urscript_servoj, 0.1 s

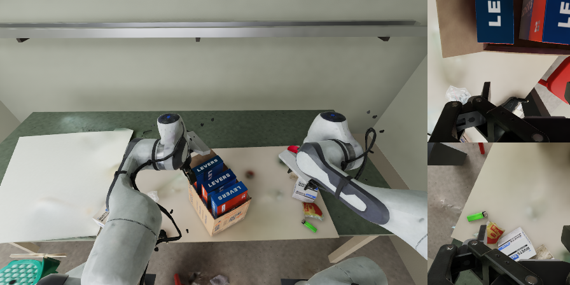R joints 21 -37 -10 -140 -6 104 73, 357 -327 372, 0 2 -100, 86 51 1, 88. L joints -147 42 128 -130 -36 103 -131, 380 140 356, 7 -5 -100, -80 -59 -2, 88. Camera -124 -3 1083, 70 3 -71, 3 -100 -1
servoj([0.3656, -0.6502, -0.1744, -2.4397, -0.0960, 1.8084, 1.2729]) # right
rq_move(0) # right
servoj([-2.5588, 0.7359, 2.2347, -2.2711, -0.6206, 1.7964, -2.2881]) # left
rq_move(1) # left

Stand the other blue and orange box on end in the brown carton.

servoj([-2.5558, 0.7359, 2.2321, -2.2694, -0.6201, 1.8061, -2.2897]) # left
